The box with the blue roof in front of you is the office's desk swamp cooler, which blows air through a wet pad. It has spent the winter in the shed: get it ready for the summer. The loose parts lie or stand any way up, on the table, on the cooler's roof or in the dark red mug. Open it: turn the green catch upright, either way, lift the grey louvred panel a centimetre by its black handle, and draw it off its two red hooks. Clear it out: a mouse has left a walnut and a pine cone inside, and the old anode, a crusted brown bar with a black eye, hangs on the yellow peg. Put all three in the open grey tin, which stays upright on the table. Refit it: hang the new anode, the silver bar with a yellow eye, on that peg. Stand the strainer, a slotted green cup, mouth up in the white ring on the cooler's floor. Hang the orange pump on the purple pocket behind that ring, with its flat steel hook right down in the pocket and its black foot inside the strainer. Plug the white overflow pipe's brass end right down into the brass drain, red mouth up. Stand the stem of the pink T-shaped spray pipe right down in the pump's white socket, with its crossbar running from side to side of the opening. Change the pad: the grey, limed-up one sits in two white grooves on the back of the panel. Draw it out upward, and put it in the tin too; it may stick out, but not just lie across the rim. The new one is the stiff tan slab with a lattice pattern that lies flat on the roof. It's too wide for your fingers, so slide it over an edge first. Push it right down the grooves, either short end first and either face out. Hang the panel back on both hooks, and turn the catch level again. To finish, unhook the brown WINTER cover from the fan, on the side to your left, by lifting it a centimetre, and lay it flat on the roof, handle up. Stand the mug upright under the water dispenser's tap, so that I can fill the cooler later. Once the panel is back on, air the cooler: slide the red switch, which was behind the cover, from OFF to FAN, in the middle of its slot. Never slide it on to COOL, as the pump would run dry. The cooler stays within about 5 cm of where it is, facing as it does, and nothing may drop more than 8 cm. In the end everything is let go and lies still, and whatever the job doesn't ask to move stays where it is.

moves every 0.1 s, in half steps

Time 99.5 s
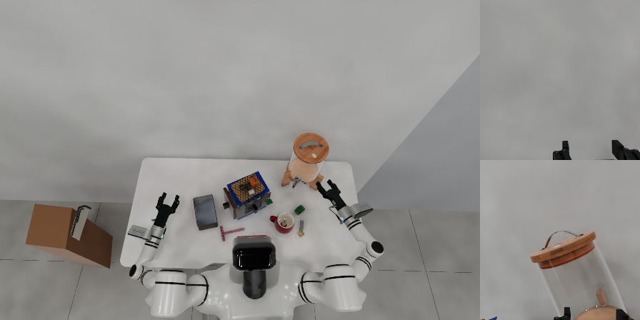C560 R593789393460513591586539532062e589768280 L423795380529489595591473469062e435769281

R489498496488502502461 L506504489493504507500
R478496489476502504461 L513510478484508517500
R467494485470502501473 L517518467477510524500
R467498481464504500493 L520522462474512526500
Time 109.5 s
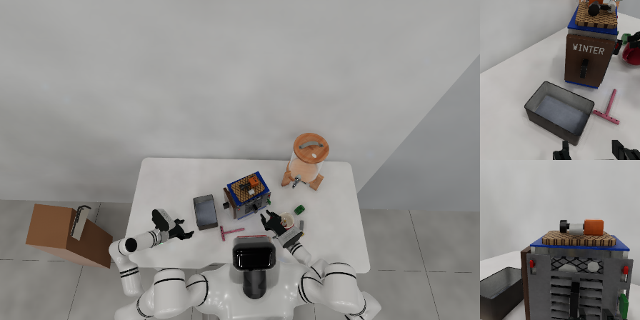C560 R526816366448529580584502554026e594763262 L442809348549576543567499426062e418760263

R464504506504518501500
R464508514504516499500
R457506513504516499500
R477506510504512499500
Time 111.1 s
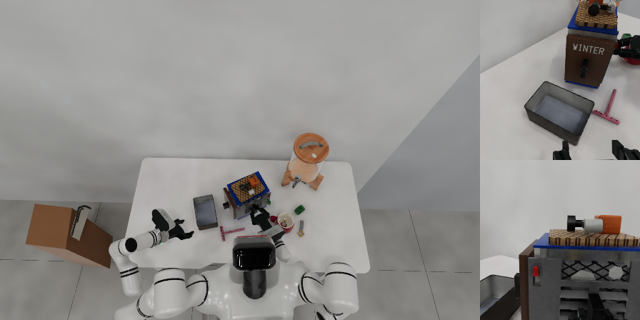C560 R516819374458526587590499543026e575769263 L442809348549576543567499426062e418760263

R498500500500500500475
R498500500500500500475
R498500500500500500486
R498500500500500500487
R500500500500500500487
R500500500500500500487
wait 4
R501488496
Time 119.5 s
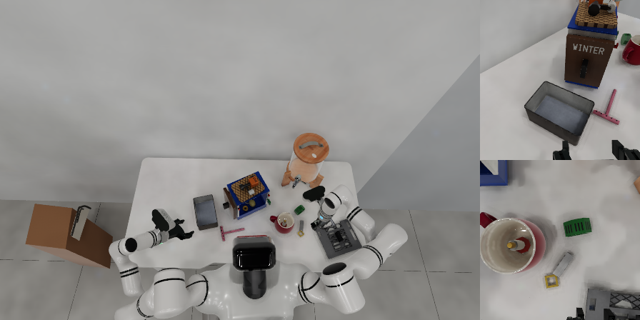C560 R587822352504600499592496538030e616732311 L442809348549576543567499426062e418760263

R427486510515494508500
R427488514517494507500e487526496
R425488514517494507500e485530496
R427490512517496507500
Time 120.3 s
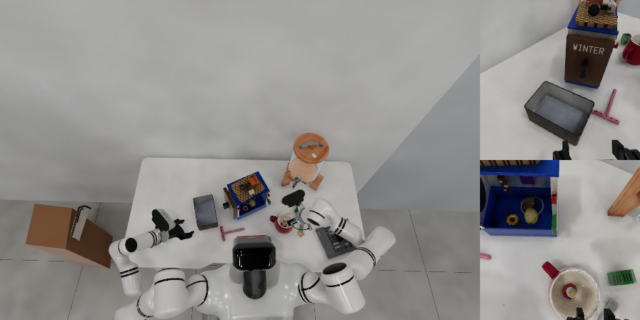C560 R558818358493597524591496542030e610742311 L442809348549576543567499426062e418760263

R424498516518498511500
R424500520518496511500
R428504522518498511500
R428506522518500511500e461550482
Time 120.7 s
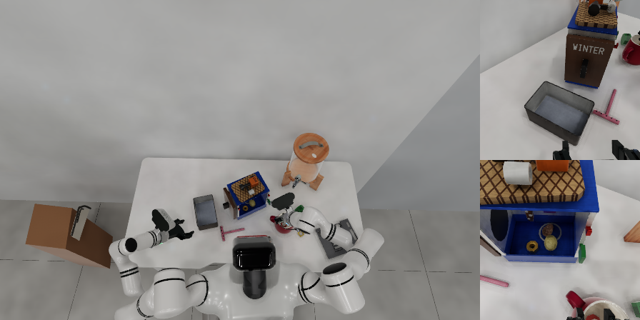C560 R544818363486592537591497542030e604749310 L442809348549576543567499426062e418760263

R429512525520500511500e458552476
R429516527520502511500
R436518528518504511500
R438524532518504511500
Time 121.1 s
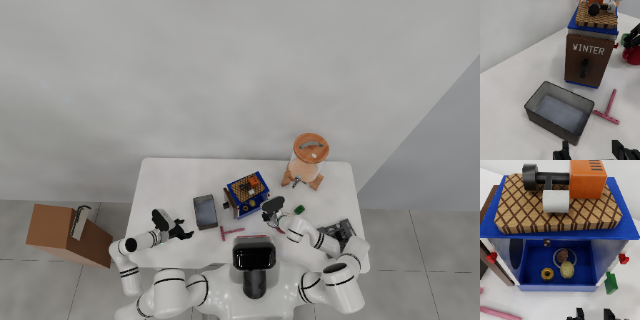C560 R530821370480584551592498540030e596757306 L442809348549576543567499426062e418760263

R449528534518504511500
R456526527514502510500
R467520521511502506500
R477518518507502503500
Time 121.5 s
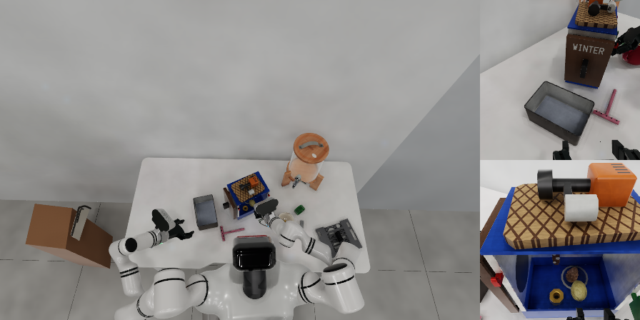C560 R522825376476577559592500538030e590762302 L442809348549576543567499426062e418760263

R484520517504502501500
R488516516
R488512512502500502500
R489510510
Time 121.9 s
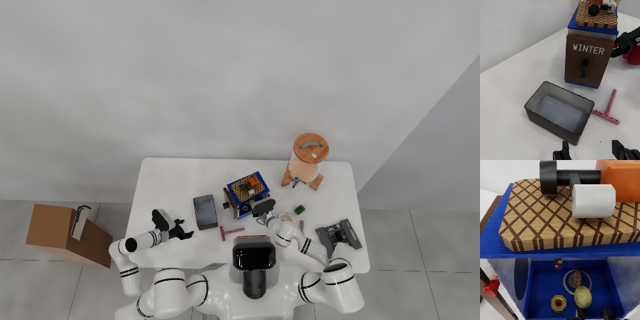C560 R520828379476576561593499538030e587763302 L442809348549576543567499426062e418760263

R493510509
R491510509502500502500
R492508511e498494514
R493508507e501492516
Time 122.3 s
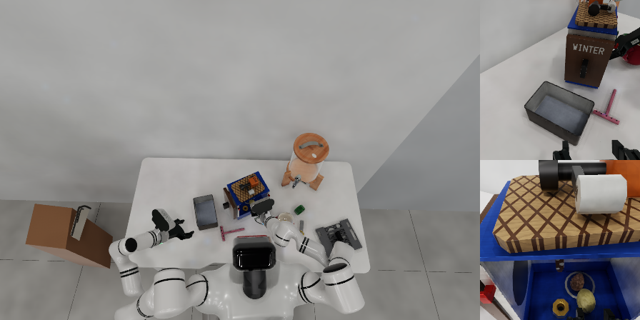C560 R518830380475575561593500537030e586763303 L442809348549576543567499426062e418760263

R499502504
hold
hold
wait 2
R496516513500502502512
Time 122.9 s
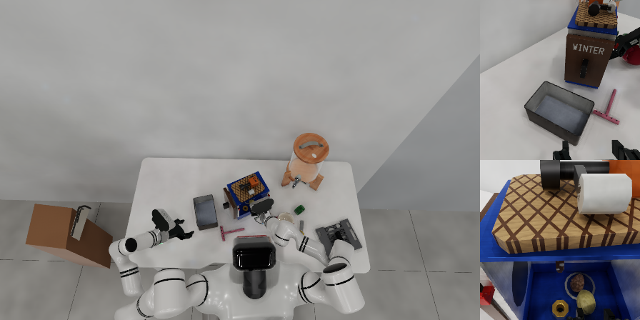C560 R518831381475575562593500537032e586763304 L442809348549576543567499426062e418760263

R490530524500502502512
R493522517500502500507
R490516516
R491518518e489492520
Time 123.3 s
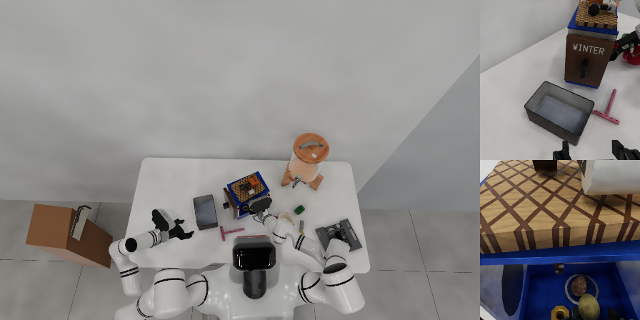C560 R517836385476575562593501536041e583763306 L442809348549576543567499426062e418760263

R493518517e492490524
R492514515
R497510509
R497508507
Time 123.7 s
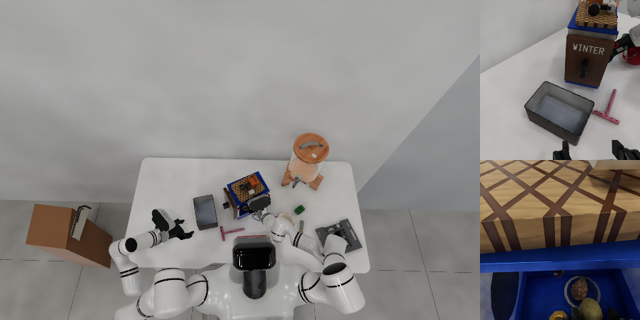C560 R516839387476575562593500537041e581762309 L442809348549576543567499426062e418760263

R495508509
R495510509
R493510509e495490517
R495510509e497488521
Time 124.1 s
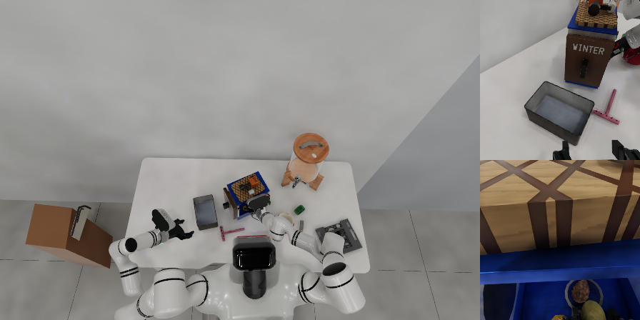C560 R515841389476575562593501536041e580761310 L442809348549576543567499426062e418760263

R497504507
hold
hold
hold
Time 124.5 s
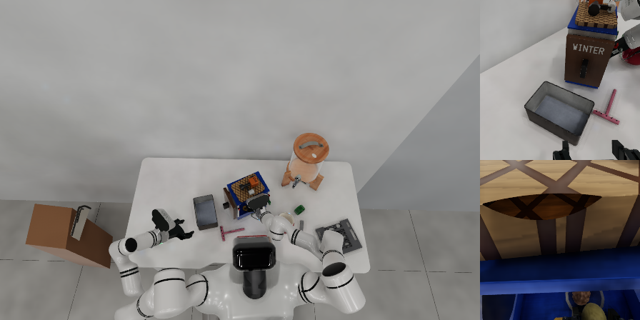C560 R515841389475575562593500536041e579761312 L442809348549576543567499426062e418760263

R502502500500500500460
R502500500500500502460
R502500500500500500471
R502500500500500500471
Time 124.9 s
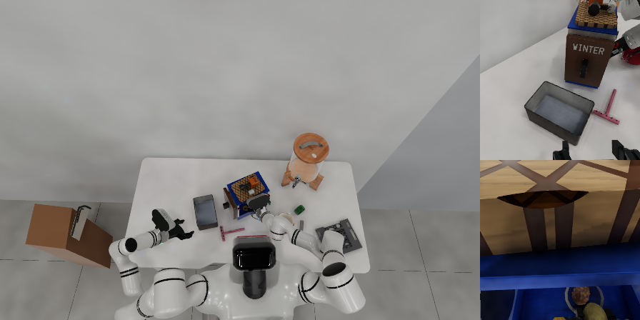C560 R515841389475574562593501536030e580761312 L442809348549576543567499426062e418760263

R500500500500500500471
hold
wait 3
R501472496
R503446493
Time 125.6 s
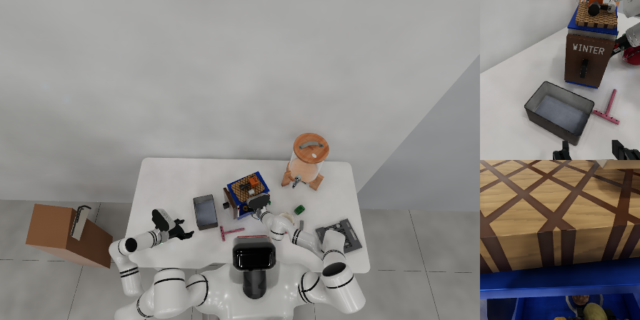C560 R515837388475575562593501537030e582760312 L442809348549576543567499426062e418760263

R514444475
R527458455
R527476453
R522484448
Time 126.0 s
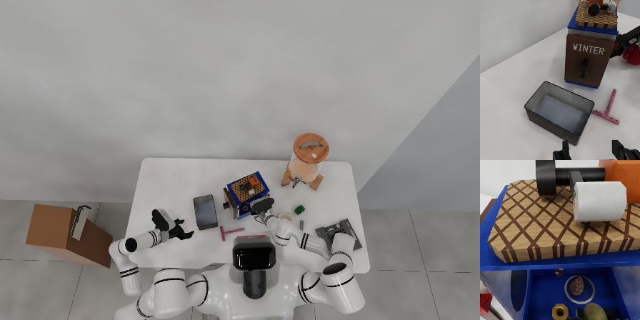C560 R518829380475574562593501537030e589760308 L442809348549576543567499426062e418760263

R514486437498498500490
R511490429
R487492443496494503490
R456492452493492505490
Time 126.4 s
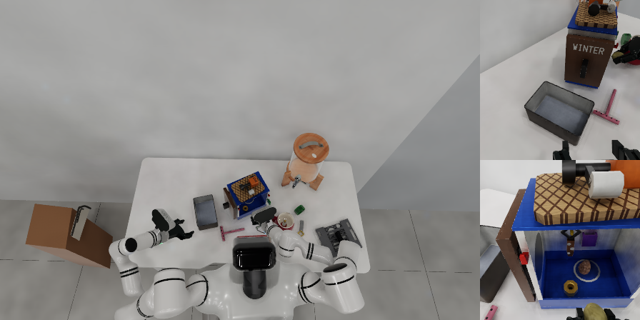C560 R517827368472576559592503540030e592761303 L442809348549576543567499426062e418760263

R441488459493490507490
R432486464495486507490e474510504
R432488470495484505490e471506511
R429488473495486505490
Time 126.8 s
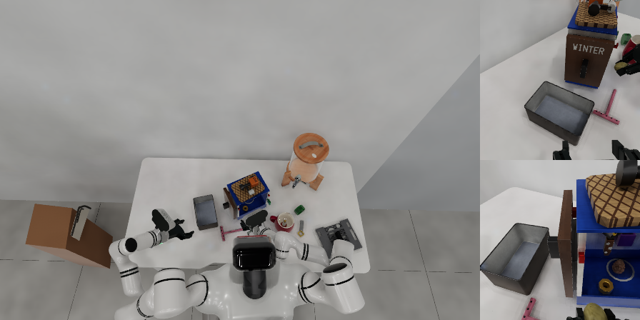C560 R504825361463577553587509548030e587762305 L442809348549576543567499426062e418760263

R430490481496484503490
R427490485496480503490
R426488492496480503490
R425488498496480503490
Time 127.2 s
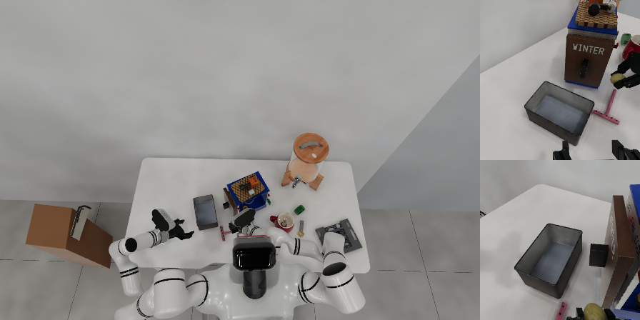C560 R490824358456578545580512559030e580761311 L442809348549576543567499426062e418760263

R423488502499478504490
R424488506499478504490
R425490514499480504490e458464553
R425490522501482504490e456458554
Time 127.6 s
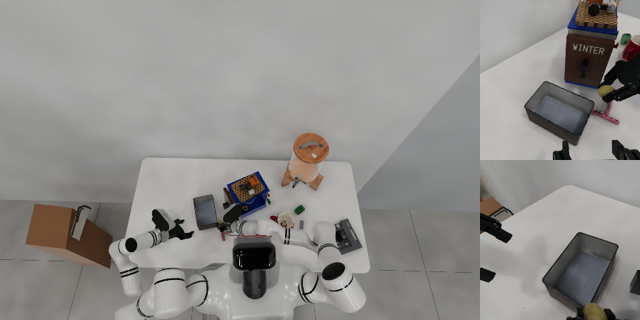C560 R475822359447577536570515570030e572755320 L442809348549576543567499426062e418760263

R427490528501480504490
R429498527501480506490
R436502530501484506490
R447504525499488504490
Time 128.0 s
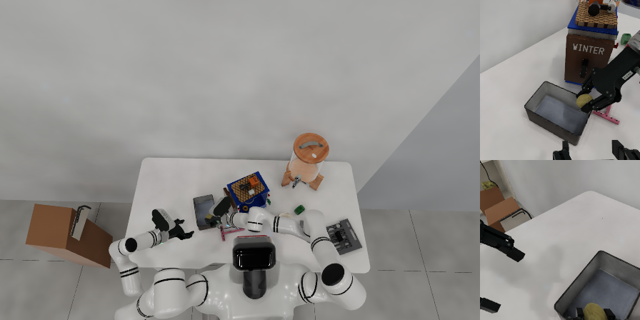C560 R462823364441575529559517579030e563748327 L442809348549576543567499426062e418760263

R456502519499490504490
R473512510500494502490
R487520506
R494524501e483490505
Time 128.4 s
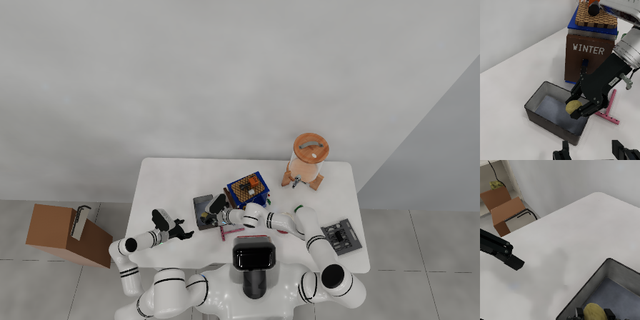C560 R457826366439574527556518581030e557745329 L442809348549576543567499426062e418760263

R494518501e485486506
R496514503502496500490
R496514503
R496514503
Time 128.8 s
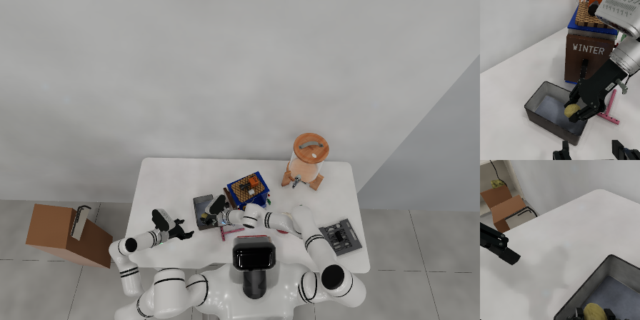C560 R457829367438574526555517581030e555744329 L442809348549576543567499426062e418760263

R494512501
R496510501
R498504500
hold
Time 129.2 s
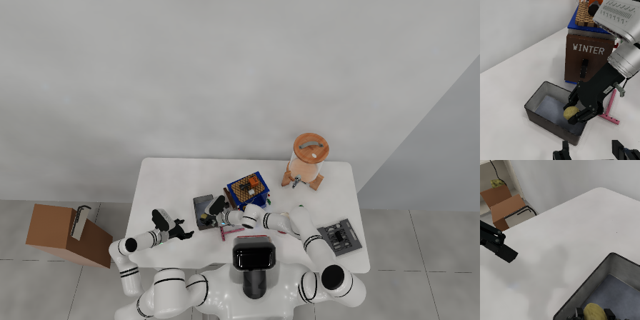C560 R456831367438574526555517581030e553744329 L442809348549576543567499426062e418760263

hold
hold
R498500500500500502514
R500500500500500502512
R502502500500500500510
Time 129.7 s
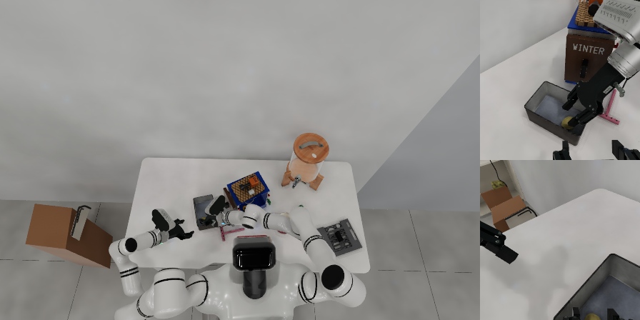C560 R456831367438574526555518581040e553744329 L442809348549576543567499426062e418760263

hold
hold
hold
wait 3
R515474490498504500500
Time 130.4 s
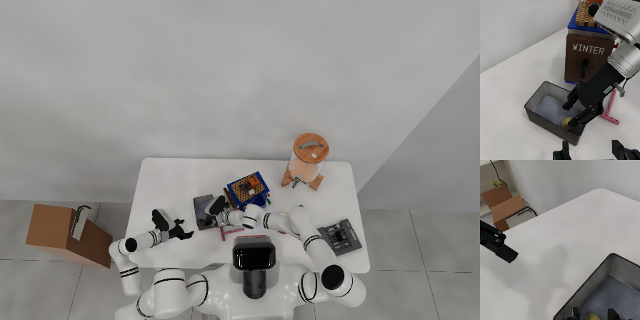C560 R457830366438574526556518581040e555745329 L442809348549576543567499426062e418760263

R529450481496508501500
R547454476500512500500
R560474470496516499500
R563484464496516499500
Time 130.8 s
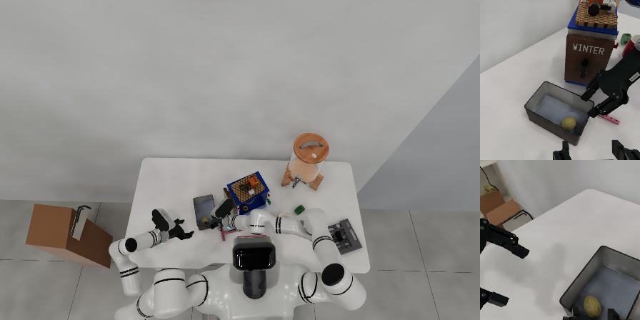C560 R466822360441575529563521575040e567748328 L442809348549576543567499426062e418760263

R540490482498512500500
R542492485498512500500
R556488483498518498500e541516479
R569490477497520496500e547518474
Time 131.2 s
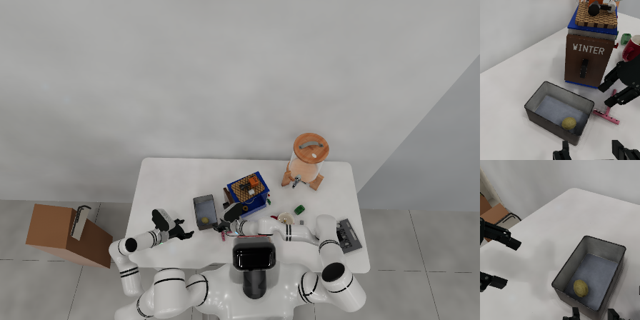C560 R476820356444576534571522567040e576752323 L442809348549576543567499426062e418760263

R573496488499520496500
R577502502501522494500
R578506508503522493500
R570510517507520495500
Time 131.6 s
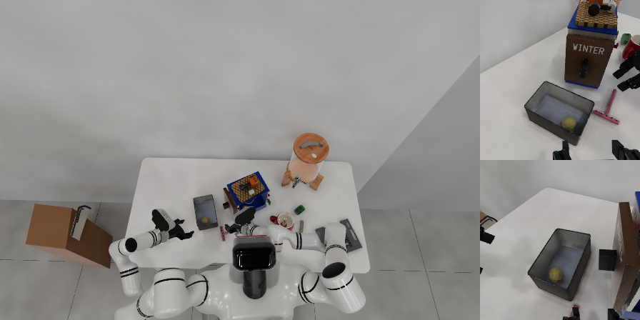C560 R490820356453577543581518556040e583756317 L442809348549576543567499426062e418760263

R569516529509520494500
R568518536509518493500
R542510520505510495500
R533512529510510498500e510514472
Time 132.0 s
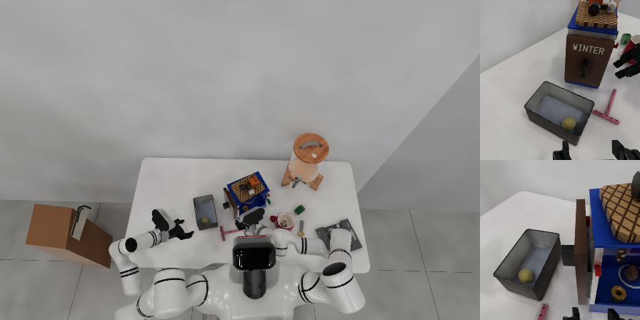C560 R501822362460575552586512549040e588758312 L442809348549576543567499426062e418760263

R539516544516512497500
R553524550518516497500
R529514530510510498500
R523516531512508500500
